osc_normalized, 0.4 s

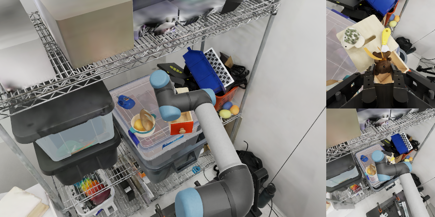R 595 -102 419, 17 -41 -90, -82 -56 10, 32. Camera -99 352 1318, 58 -32 -74, -48 -88 1

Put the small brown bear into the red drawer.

[-0.180, -0.018, 0.006, 0.387, 0.207, 0.618, 1.00]
